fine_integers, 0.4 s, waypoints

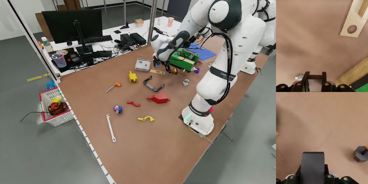R 595 -184 64, 31 47 -82, 72 -68 -12, 36. L 384 348 103, -30 -45 -84, 73 -68 10, 24. Camera -50 1170 752, 47 -48 -74, -66 -75 7
59494,-18389,6442,-25167,-10225,-6919,3621,38413,34819,10304,25353,10628,-6744,2443

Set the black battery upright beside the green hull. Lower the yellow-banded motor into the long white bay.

55573,-18271,9324,-26179,-8503,-2812,1,37711,35294,10222,26440,-739,-4269,0
